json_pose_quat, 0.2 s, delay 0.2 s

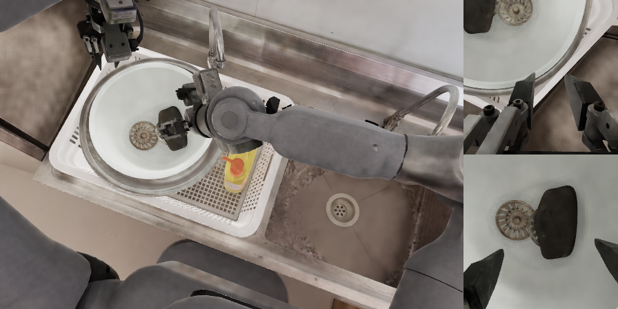R 371 246 342, 11 51 -86, 71 -65 -29, 88. L 399 399 480, -21 21 -95, -66 69 30, 29. Camera 134 51 1078, 28 6 -96, 34 -94 3
{"right": {"position": [0.371, 0.246, 0.342], "rotation": [0.222, -0.895, -0.357, -0.151], "gripper": 0.088}, "left": {"position": [0.399, 0.399, 0.480], "rotation": [0.058, 0.369, -0.917, -0.139], "gripper": 0.029}}

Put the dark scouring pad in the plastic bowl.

{"right": {"position": [0.374, 0.194, 0.426], "rotation": [0.223, -0.893, -0.358, -0.157]}, "left": {"gripper": 0.030}}
